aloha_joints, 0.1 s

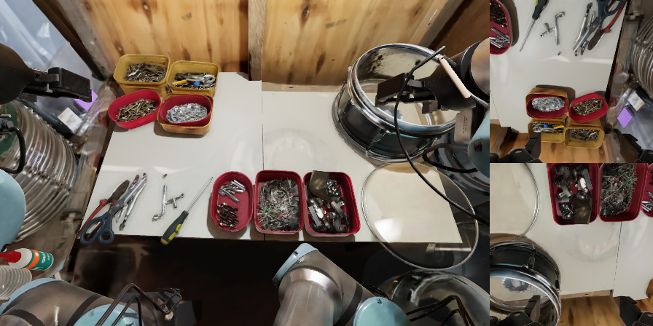R joints 49 -125 112 -96 -72 -31, 380 -295 392, 43 4 -90, 10 99 9, 88. L joints 72 -126 111 -103 -82 -15, 380 307 422, 48 -1 -88, 1 100 0, 87. Camera 74 10 762, 45 -3 -89, -2 -100 2
[1.256, -2.192, 1.939, -1.806, -1.434, -0.263, 0.99, 0.853, -2.175, 1.955, -1.672, -1.254, -0.544, 1.00]

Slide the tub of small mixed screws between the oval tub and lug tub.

[1.256, -2.192, 1.939, -1.806, -1.434, -0.263, 1.00, 0.802, -2.211, 1.941, -1.648, -1.235, -0.709, 1.00]
